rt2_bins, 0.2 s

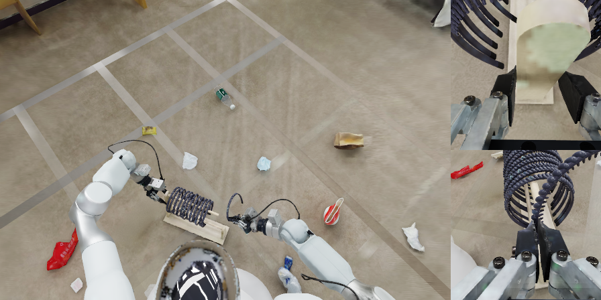R 355 -64 268, 26 83 -49, 84 -45 -32, 4. L 456 232 164, -33 -56 -76, -93 34 16, 38. Camera 57 -30 1510, 45 0 -89, 3 -100 2

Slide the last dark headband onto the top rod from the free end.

0 119 130 137 150 145 120 255 128 128 128 128 128 128 255
